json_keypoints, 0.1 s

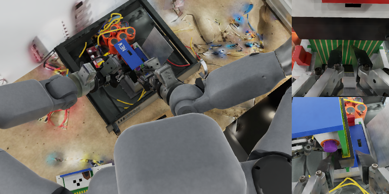R 428 -23 159, 64 30 -71, 42 -91 0, 36. L 465 6 117, 36 -76 -53, -90 -43 0, 14. Camera 4 45 1293, 28 -5 -96, -19 -98 0
{"right": {"points": [351.2, -58.8, 244.4, 416.1, 2.6, 159.5, 439.6, -47.7, 159.3]}, "left": {"points": [422.1, 97.9, 181.3, 450.0, -1.0, 117.2, 480.6, 13.3, 117.3]}}

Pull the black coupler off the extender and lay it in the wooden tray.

{"right": {"points": [351.6, -57.7, 245.1, 417.9, 1.2, 160.6, 439.0, -43.9, 160.3]}, "left": {"points": [422.1, 97.9, 181.3, 449.9, -1.1, 117.2, 480.8, 13.4, 117.3]}}
